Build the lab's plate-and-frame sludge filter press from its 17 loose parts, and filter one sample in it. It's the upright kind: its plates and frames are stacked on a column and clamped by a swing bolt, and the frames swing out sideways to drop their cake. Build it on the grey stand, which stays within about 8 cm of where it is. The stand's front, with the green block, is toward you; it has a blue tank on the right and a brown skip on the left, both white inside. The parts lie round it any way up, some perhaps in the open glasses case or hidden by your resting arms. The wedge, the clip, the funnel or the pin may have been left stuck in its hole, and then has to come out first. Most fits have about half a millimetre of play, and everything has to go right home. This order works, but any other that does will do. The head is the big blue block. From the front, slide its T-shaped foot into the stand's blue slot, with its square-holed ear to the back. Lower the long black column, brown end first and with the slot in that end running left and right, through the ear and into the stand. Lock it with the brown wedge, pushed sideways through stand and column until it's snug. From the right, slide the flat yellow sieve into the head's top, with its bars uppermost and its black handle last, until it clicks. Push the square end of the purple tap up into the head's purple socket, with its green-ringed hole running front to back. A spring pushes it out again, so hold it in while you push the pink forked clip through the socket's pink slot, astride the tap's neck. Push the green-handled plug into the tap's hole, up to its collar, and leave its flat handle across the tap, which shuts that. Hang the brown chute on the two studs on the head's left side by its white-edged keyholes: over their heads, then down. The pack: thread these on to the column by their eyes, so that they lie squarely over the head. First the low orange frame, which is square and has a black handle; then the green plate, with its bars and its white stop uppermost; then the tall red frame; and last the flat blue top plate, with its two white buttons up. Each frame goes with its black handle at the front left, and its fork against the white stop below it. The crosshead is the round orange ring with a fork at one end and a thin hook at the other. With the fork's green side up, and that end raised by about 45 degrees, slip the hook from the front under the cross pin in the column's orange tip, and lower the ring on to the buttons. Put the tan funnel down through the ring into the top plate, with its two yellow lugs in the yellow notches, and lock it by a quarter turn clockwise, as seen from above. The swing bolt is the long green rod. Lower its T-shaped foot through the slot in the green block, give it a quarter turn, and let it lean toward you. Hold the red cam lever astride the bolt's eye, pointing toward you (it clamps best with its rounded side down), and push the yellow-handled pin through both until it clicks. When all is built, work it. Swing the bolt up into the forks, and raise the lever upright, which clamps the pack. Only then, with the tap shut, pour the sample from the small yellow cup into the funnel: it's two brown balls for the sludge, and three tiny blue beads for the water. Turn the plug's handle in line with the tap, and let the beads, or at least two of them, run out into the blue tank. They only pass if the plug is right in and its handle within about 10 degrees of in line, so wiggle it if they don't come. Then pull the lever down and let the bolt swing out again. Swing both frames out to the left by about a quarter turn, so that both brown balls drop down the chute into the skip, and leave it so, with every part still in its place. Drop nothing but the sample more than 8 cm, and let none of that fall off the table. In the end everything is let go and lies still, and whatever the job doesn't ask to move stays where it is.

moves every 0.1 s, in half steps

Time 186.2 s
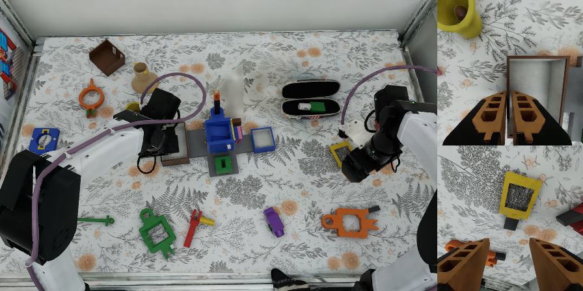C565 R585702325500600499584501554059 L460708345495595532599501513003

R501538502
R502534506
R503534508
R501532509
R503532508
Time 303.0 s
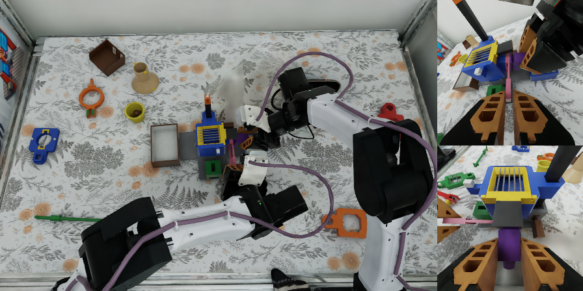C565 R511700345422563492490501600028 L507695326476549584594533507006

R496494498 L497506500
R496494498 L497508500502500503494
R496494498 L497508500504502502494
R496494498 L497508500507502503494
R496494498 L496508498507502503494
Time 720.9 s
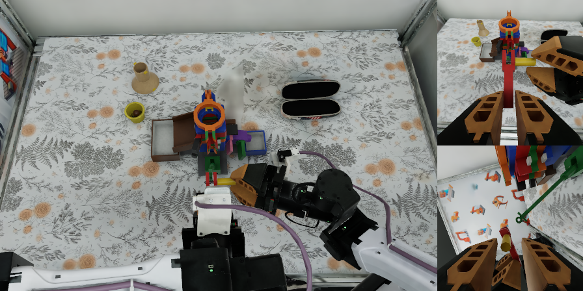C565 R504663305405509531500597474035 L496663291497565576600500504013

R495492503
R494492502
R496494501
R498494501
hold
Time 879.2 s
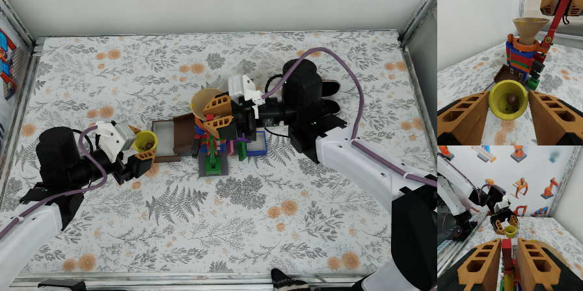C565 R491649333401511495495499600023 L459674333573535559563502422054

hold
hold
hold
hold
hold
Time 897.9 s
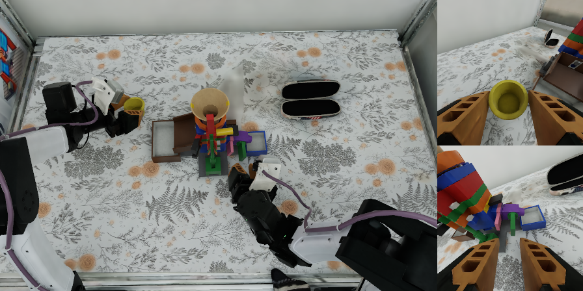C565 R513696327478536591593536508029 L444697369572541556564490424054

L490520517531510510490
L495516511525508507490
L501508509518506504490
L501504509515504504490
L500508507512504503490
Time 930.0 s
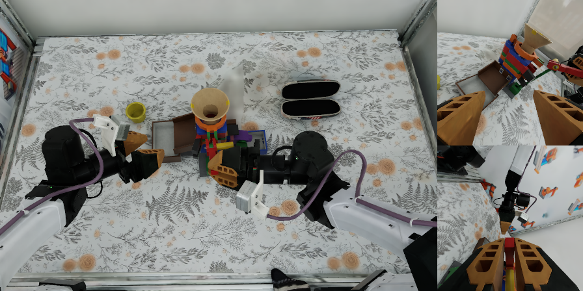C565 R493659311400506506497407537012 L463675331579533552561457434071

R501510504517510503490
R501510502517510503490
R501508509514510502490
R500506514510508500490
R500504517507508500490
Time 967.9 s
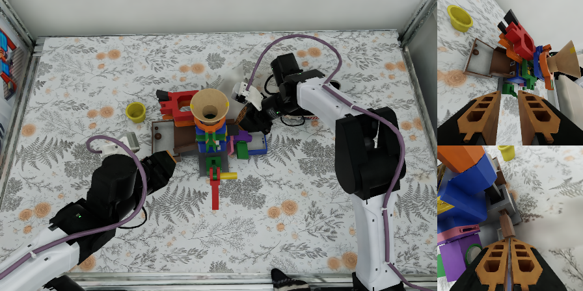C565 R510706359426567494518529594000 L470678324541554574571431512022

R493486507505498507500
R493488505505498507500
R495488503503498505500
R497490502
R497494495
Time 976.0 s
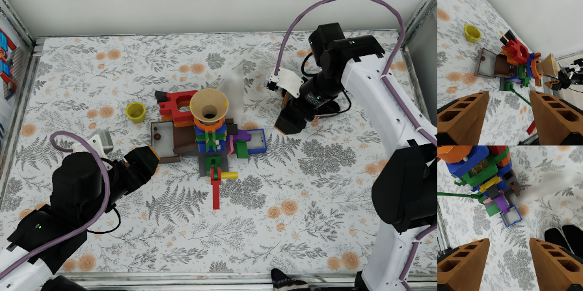C565 R534678349452588499536520591060 L460668320541554573571430511059

done
